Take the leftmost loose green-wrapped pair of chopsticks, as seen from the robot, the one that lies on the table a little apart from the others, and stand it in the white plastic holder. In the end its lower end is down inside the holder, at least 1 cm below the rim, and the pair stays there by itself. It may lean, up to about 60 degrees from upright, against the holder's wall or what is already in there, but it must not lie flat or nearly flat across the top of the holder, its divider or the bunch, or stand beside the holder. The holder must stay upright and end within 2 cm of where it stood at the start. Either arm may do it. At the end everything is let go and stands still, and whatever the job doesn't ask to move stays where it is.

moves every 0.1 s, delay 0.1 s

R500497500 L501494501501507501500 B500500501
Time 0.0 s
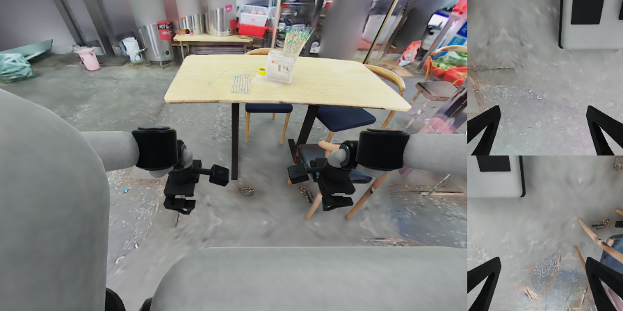C545 R562614324502600502500498600089e615526270 L470613319501600499500499400090e415525267

R499493501 L502488503502514502500
R499486501 L503480504504522502500
R498481501 L502476505505525503500
R498475502e495476495 L501475505505527504500e505469484
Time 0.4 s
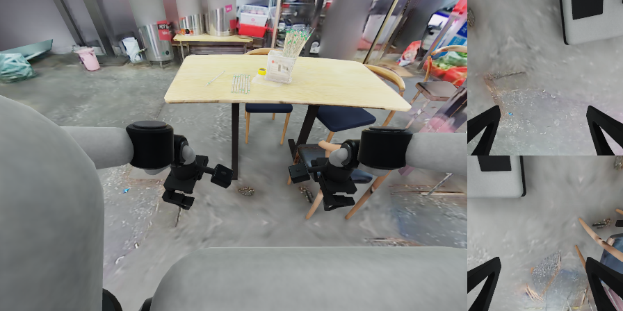C545 R562612324502600502500498600089e615525270 L473607321500600504477504403090e415520265

R499475501e494474494 L501475505505527504500e507470484
R499472504 L499473510507527504500
R498471505 L500471512508527504500
R498475500 L498475508506526505500
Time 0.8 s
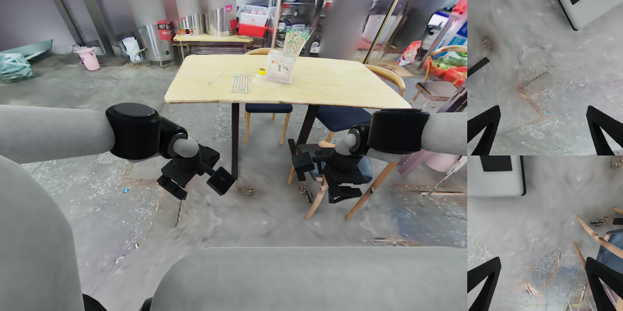C545 R562604325502600502501498600089e614517267 L476598322500599511440509420090e417511259

R497478499 L498474510506526505500
R498484500e494482495 L498474509506526505500e506484490
R497488500e493483496 L498474509506526505500e507484491
R499492502 L501473510507527504500
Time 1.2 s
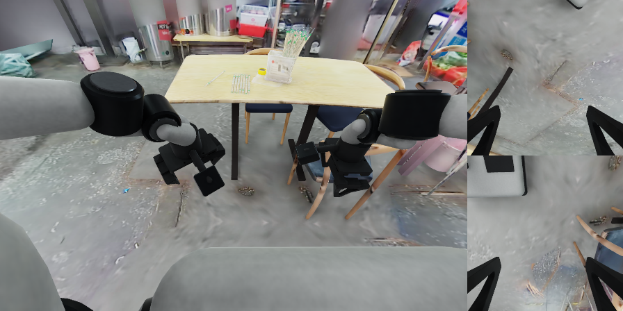C545 R562597324502600501501499600089e613512265 L477588324501598518414510449090e418506254

R496493504 L504474509507528503500
R497497501 L502473512507527503500
R497497501 L502474510506527503500
R497498501e494491500 L503474510506527503500
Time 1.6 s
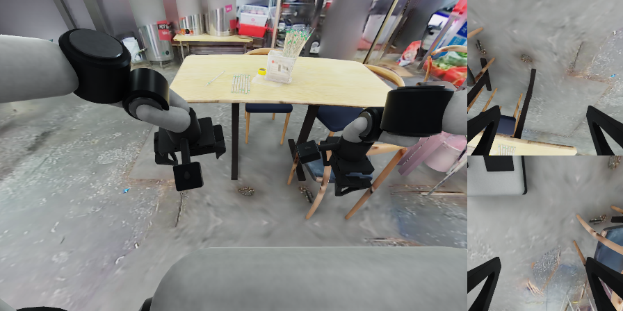C545 R562596324502600502501498600089e612510264 L479579326506597524401509488090e419502253

R497498501e493489500 L504474509507528503500
R497496502 L504474509507527503500
R497495504 L504475508506527503500
R497498501 L503479508505521503500
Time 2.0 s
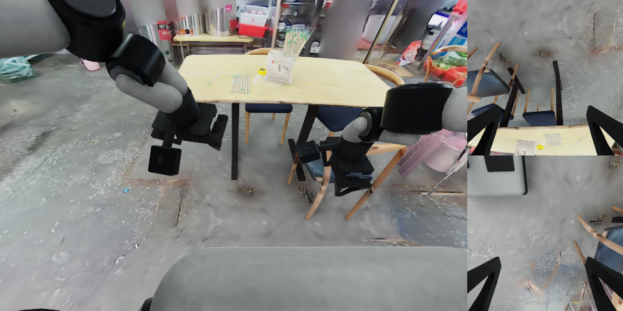C545 R562596324502600502501498600089e611508264 L482569328513595529404504528090e420501256

R498498501 L501485506503516502500
R498498501 L500494503501508501500
R498498501e496494500 L498499503
R498498501e496494500 L497501502
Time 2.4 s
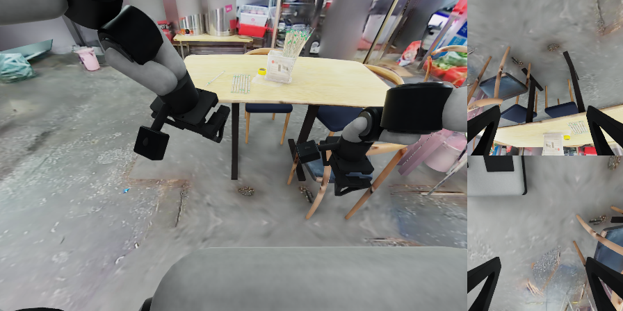C545 R562596325502600502501498600089e611508264 L483563329517594530412501547090e420500258

R497497501 L497501502
R497497501 L497501502
R497498501 L498501502
R497498501 L497501502
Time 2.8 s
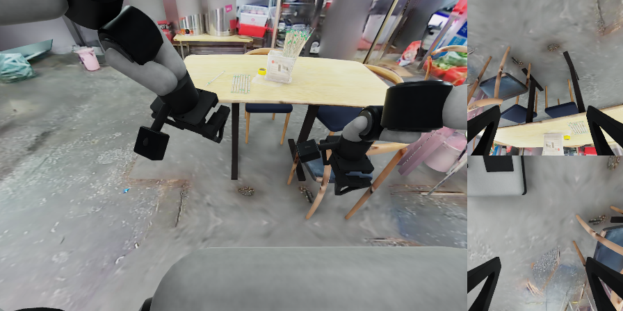C545 R562596325502600502501498600089e610507264 L483563329517594530412501547090e420501258

R497498500 L497501502
R498498500 L497501502
R498498501 L497501502
R497498501 L497501502
R497498500 L498500502
R498498500 L499499502
R498498500
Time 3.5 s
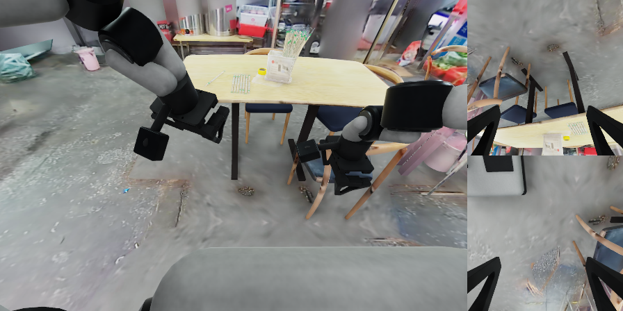C545 R562596325502600502501498600089e610507264 L483564329516594530411501546090e420501258

R497498501
R497498501
R498498500 B505500500
R498498500 B510500500
R498498501 B515500500
R497498501 B518500500
R498498500 B519500500
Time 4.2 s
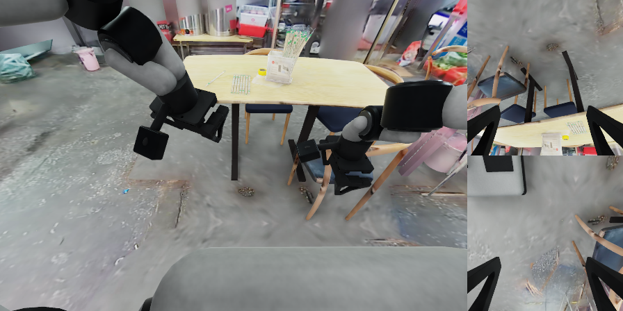C547 R565603325502600502502498600089e612514263 L485571331517594530412501547090e422508260

R498498500 B519500500
R498498501 B519500500
R497498500 B519500500
R498498500 B519500500
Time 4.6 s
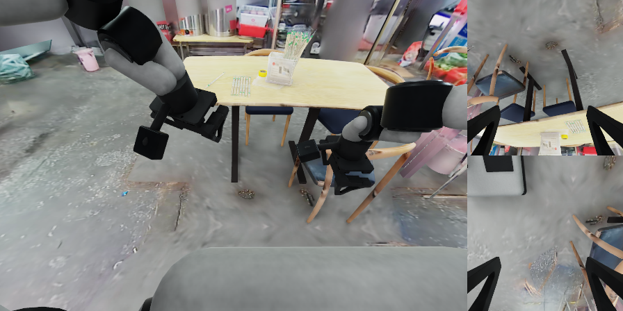C546 R566600322502600502502498600089e613511261 L486568328517594530412501547090e423505257

R498498501 B519500500
R498498501 B519500500
R498498500 B519500500
R498498500 B519500500
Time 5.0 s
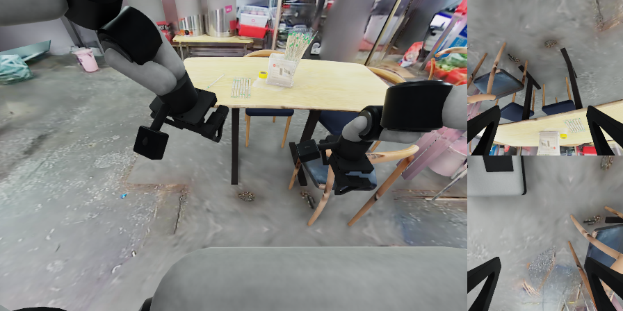C546 R564594322502600502501498600089e612505261 L484562328516594530411501546090e422500256

R497498501 B519500500
R497498501 B519500500
R498498500 B519500500
R498498500 B519500500
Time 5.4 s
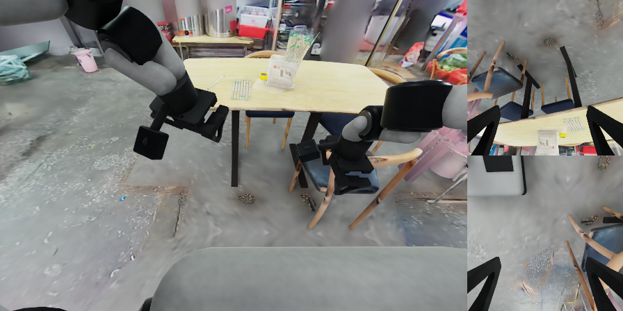C546 R559600322502600502502498600089e606511261 L479568327517594530412501547090e416505256

R498498500 B519500500
R497498500 B519500500
R497498501 B519500500
R498498501 B519500500
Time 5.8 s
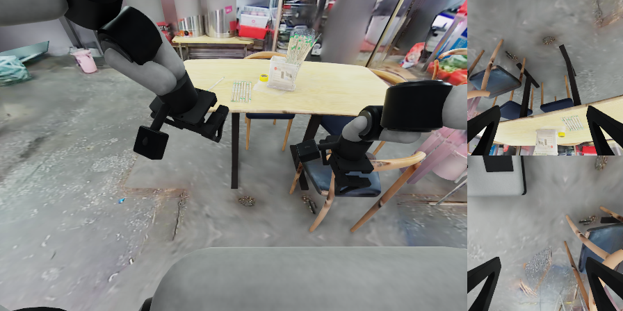C546 R564597324502600502503498600089e610508262 L484565330517594530412501548090e421502260

R498498500 B519500500
R498498500 B519500500
R498498500 B519500500
R498498500 B519500500
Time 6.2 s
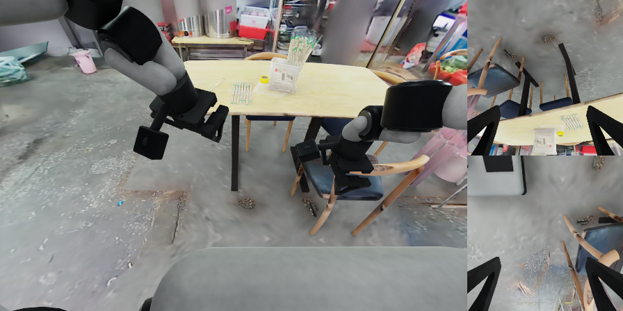C547 R563597324502600502502498600089e610508263 L483565329517594530411501547090e420502258

R497498500 B519500500
R498499500 B519500500
B519500500
B519500500
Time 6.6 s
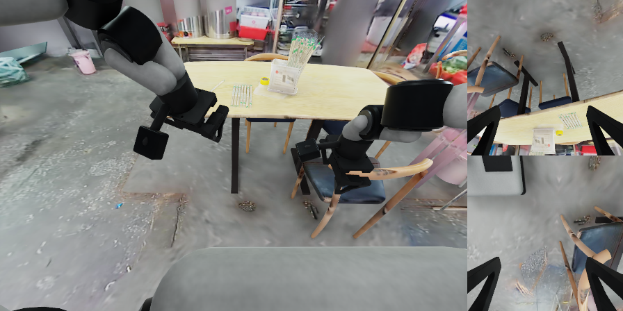C546 R566597326502600503501497600089e613508265 L486566331516594530411501546090e424503259

B519500500
B519500500
B519500500
B519500500
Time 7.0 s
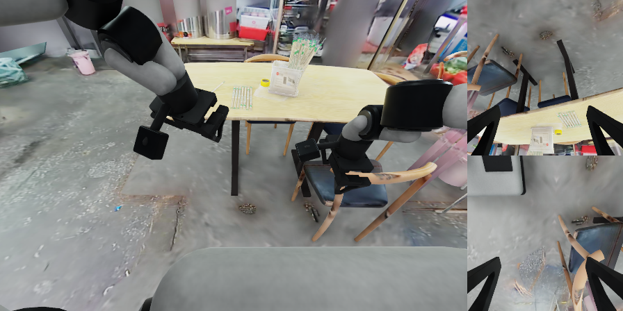C546 R562597323502600503501497600089e609509262 L483566329517594530412501547090e420503257

B519500500
B519500500
B519500500
B519500500
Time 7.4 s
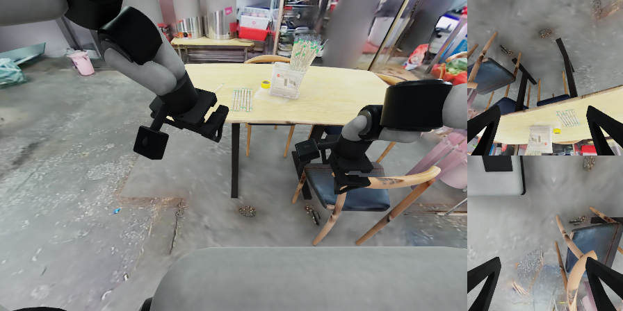C546 R561596325502600503502497600089e608507263 L482565331517594530412501547090e419502260

B519500500
B519500500
B519500500
B519500500
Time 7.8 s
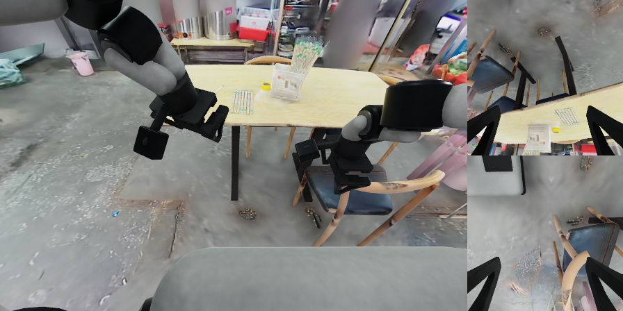C546 R563597324502600503501497600089e611508263 L484565329516594530411501546090e422502258

B519500500
B519500500
B519500500
B519500500
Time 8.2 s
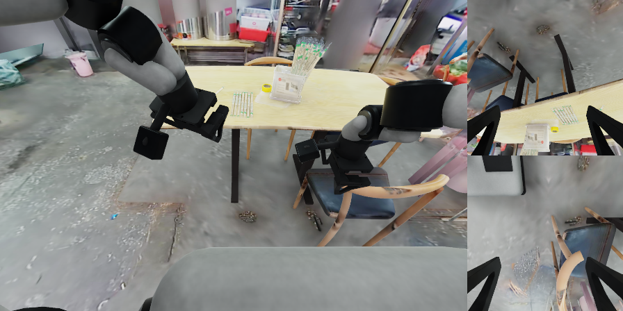C546 R560600329502600503501497600089e607511268 L480568335517594530412501547090e417505264

B519500500
B519500500
B519500500
B519500500
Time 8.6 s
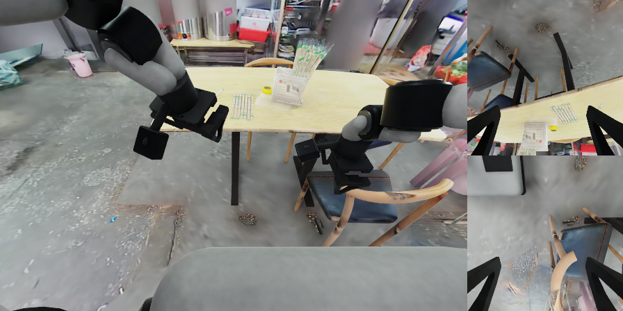C546 R561597323502600503501497600089e608508262 L481565328517594530412501547090e419502257

B519500500
B519500500
B519500500
B519500500
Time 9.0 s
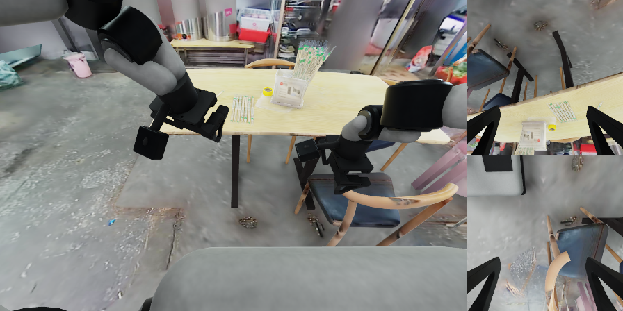C546 R563595326502600503502497600089e610506264 L483563332517594530412501547090e420500261

B519500500
B519500500
B519500500
B519500500
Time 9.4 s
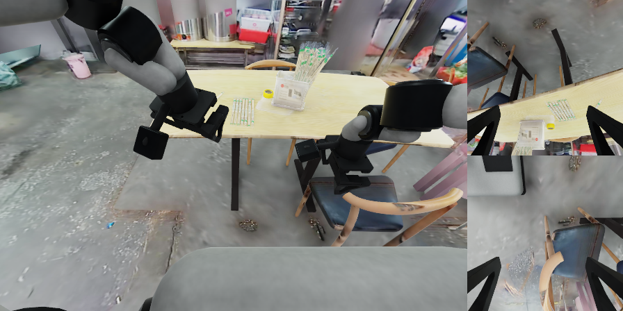C546 R563597325502600503502497600089e610508263 L484565331517594530412501547090e421502260

B519500500
B520500500
B520500500
B519500500
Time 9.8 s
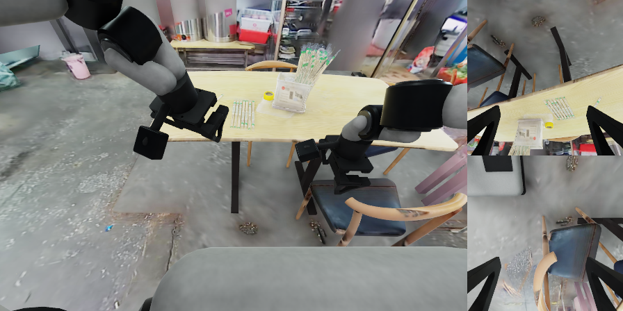C546 R562593326502600503502497600089e609504264 L483561332517594530412501548090e419499262

B519500500
B519500500
B519500500
B519500500
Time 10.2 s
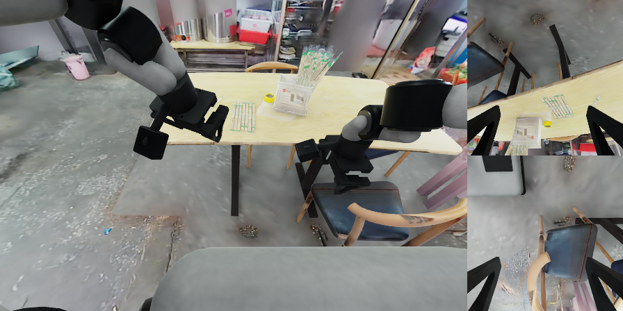C546 R562598326502600503502497600089e609509265 L483566332517594530412501547090e420504261

B519500500
B519500500
B519500500
B519500500
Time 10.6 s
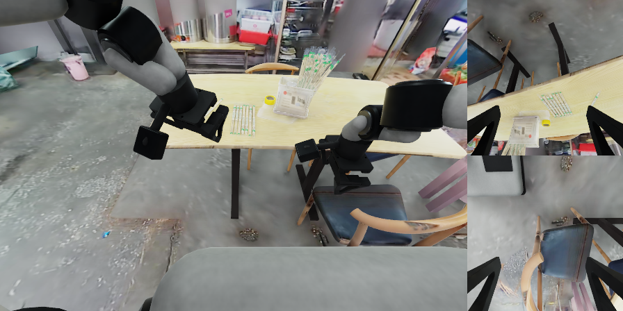C546 R562598323502600503502497600089e609509261 L483566329517594530412501547090e420503258

B519500500
B519500500
B519500500
B519500500
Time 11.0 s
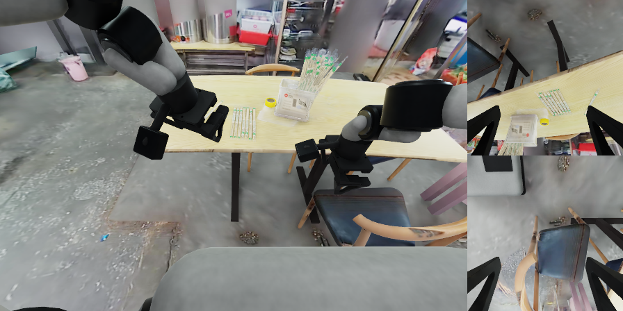C546 R565595329502600503502497600089e612506267 L486563335517594530412501547090e423500264

B519500500
B519500500
B519500500
B519500500
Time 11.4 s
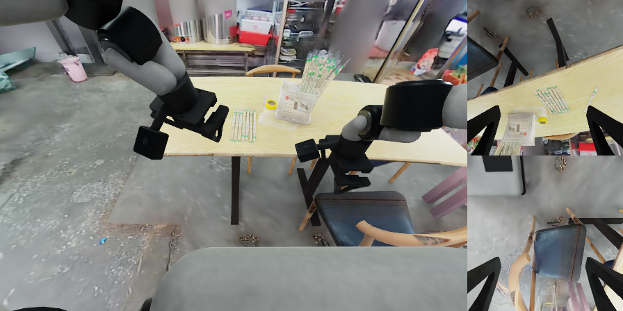C546 R562597325502600503501497600089e610508264 L483565331517594530412501547090e420502259

B519500500
B519500500
B519500500
B519500500
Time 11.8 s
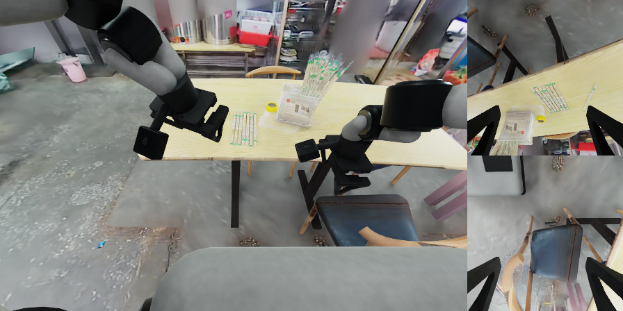C546 R562595325502600503501497600089e610507264 L483564331517594530411501547090e421501259

B519500500
B519500500
B519500500
B519500500
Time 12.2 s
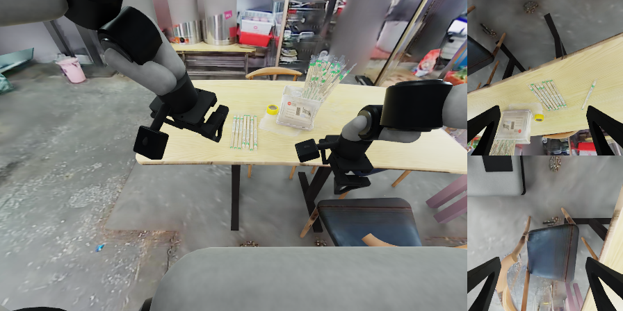C546 R559596329502600503501497600089e606507267 L479564334517594530412501547090e417501263

B519500500
B519500500
B519500500
B519500500
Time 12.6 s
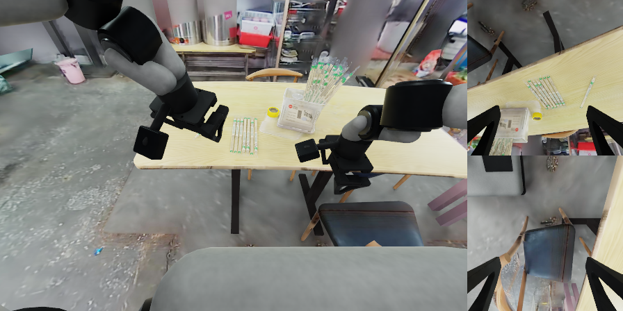C546 R564598324502600503502497600089e611509263 L485566330517594530412501547090e422503260

B519500500
B519500500
B519500500
B519500500
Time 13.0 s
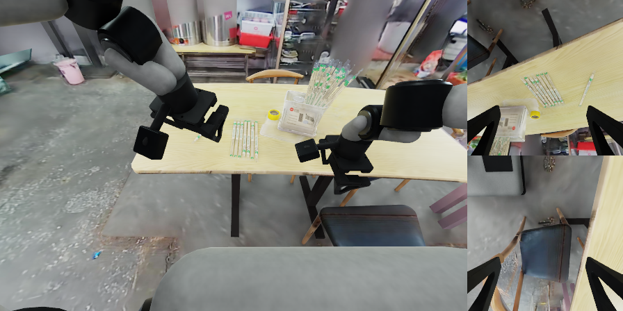C546 R562596324502600503502497600089e609507262 L483564330517594530412501548090e419501260

B519500500
B519500500
B519500500
B519500500
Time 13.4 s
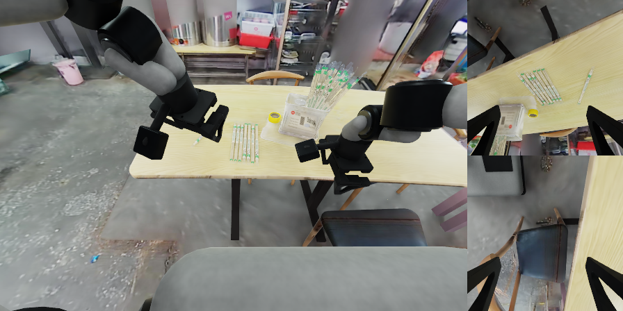C546 R560599328502600503501497600089e608510267 L481567333516594530411501546090e418504261

B519500500
B519500500
B519500500
B519500500
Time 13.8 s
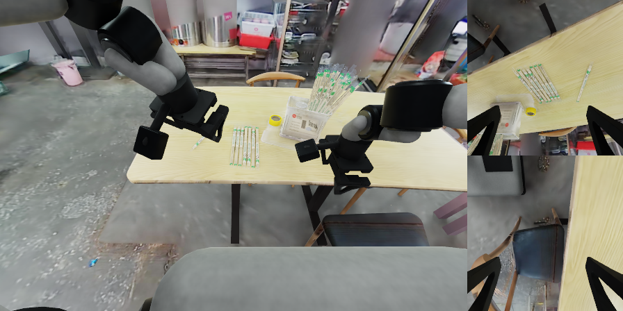C547 R563597328502600503501497600089e610509267 L483566333516594530411501546090e421503262

B519500500
B514500500
B509500500
hold
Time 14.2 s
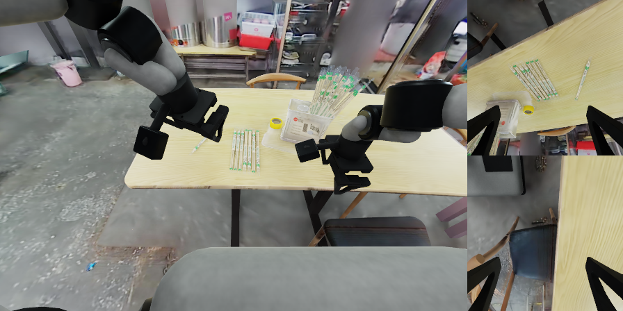C546 R563597322502600503504497600089e609508259 L484565329517594530413501549090e420502260

hold
hold
hold
L496509513500500500460
